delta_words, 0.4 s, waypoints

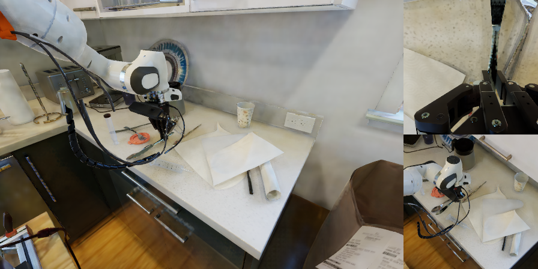R -171 427 680, -1 100 1, -84 -1 54, 13. Camera 475, -1 52 85, 100 2 0

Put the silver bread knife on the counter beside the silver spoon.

R right 2 down 24 away 4 ccw 1 close 13
